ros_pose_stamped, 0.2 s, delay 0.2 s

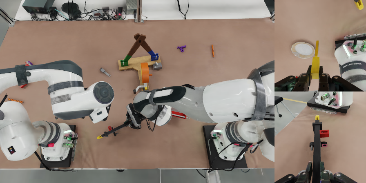R 54 92 93, -31 64 -70, 90 44 -1, 16. L 120 310 260, 11 53 -84, -98 18 -1, 14. Camera -53 19 934, 35 1 -94, 0 -100 -1
right_pose: {position: {x: 0.0539, y: 0.0924, z: 0.0933}, orientation: {x: -0.491, y: -0.781, z: -0.203, w: 0.328}}
right_gripper: {position: 0.0162}
left_pose: {position: {x: 0.1203, y: 0.3098, z: 0.2602}, orientation: {x: -0.615, y: 0.736, z: 0.177, w: 0.220}}
left_gripper: {position: 0.0136}

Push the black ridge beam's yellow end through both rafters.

right_pose: {position: {x: 0.0548, y: 0.0918, z: 0.0943}, orientation: {x: -0.492, y: -0.781, z: -0.203, w: 0.328}}
right_gripper: {position: 0.0000}
left_pose: {position: {x: 0.1900, y: 0.3241, z: 0.2813}, orientation: {x: -0.517, y: 0.805, z: 0.138, w: 0.255}}
left_gripper: {position: 0.0000}
